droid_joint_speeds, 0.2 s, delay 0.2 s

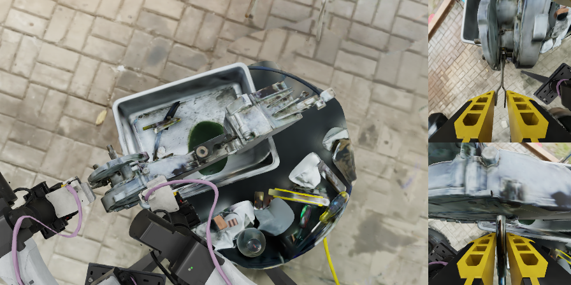R joints 66 107 101 -53 18 25, 236 154 222, 49 32 -81, 58 -81 2, 16. L joints 43 79 89 -94 24 95, 211 354 269, 36 -22 -91, -78 -61 -16, 17. Camera 241 48 1193, 14 2 -99, 15 -99 0

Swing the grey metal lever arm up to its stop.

[0.00, 0.00, 0.00, 0.00, 0.00, 0.00, 1.00, -0.01, 0.01, 0.01, -0.01, -0.02, -0.01, 0.86]
